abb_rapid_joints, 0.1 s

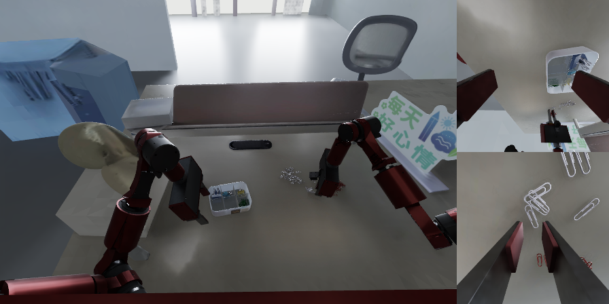R joints 152 -69 -128 -61 46 108 -51, 577 -352 20, -1 1 -100, 95 -33 -1, 23. L joints -110 -116 128 -108 -10 125 -141, 448 72 127, 0 -34 -94, 100 1 0, 92. Torso joints 554. Base. Head 0 45. Camera 92 -5 717, 71 0 -71, -1 -100 -1
T_ROB_R: MoveAbsJ [152.0,-68.6,-127.7,-61.5,46.0,108.5,-50.8], vmax, fine, tool0;
T_ROB_R: g_MoveTo 22.5;
T_ROB_L: MoveAbsJ [-110.0,-115.6,128.2,-108.2,-9.9,125.3,-140.8], vmax, fine, tool0;
T_ROB_L: g_MoveTo 92.0;
Set_torso [554.4];
Set_base [0.0,0.0,0.0];
Set_head [0.0,44.7];

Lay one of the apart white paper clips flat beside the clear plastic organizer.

T_ROB_R: MoveAbsJ [152.0,-68.6,-127.7,-61.2,45.9,108.1,-50.8], vmax, fine, tool0;
T_ROB_R: g_MoveTo 21.7;
T_ROB_L: g_MoveTo 91.0;
